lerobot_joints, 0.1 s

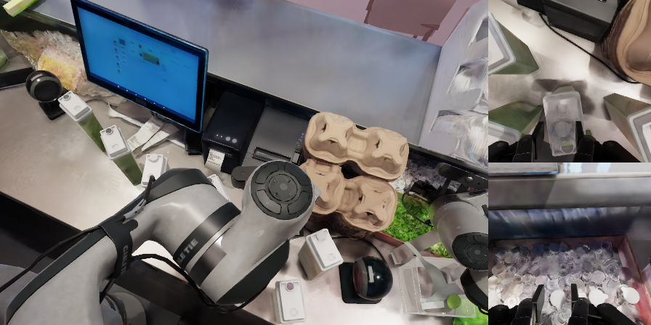R joints 109 -61 -115 -130 -140 141 94, 623 -288 72, 70 -1 -71, -3 -100 -1, 34. L joints 4 -39 -50 -157 -30 129 -45, 283 65 217, 10 5 -99, 41 -91 -1, 40. Camera 105 27 906, 41 18 -89, 41 -91 0
{"right_j1.pos": 108.7, "right_j2.pos": -61.2, "right_j3.pos": -114.6, "right_j4.pos": -130.2, "right_j5.pos": -140.0, "right_j6.pos": 141.3, "right_j7.pos": 94.1, "right_grip.pos": 38, "left_j1.pos": 4.3, "left_j2.pos": -38.9, "left_j3.pos": -50.5, "left_j4.pos": -157.1, "left_j5.pos": -30.2, "left_j6.pos": 128.6, "left_j7.pos": -45.2, "left_grip.pos": 45}

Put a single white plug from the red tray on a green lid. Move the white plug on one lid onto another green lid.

{"right_j1.pos": 110.3, "right_j2.pos": -62.4, "right_j3.pos": -115.8, "right_j4.pos": -128.9, "right_j5.pos": -140.5, "right_j6.pos": 140.5, "right_j7.pos": 93.9, "right_grip.pos": 38, "left_j1.pos": 4.9, "left_j2.pos": -37.3, "left_j3.pos": -50.9, "left_j4.pos": -156.8, "left_j5.pos": -30.3, "left_j6.pos": 129.5, "left_j7.pos": -45.0, "left_grip.pos": 45}
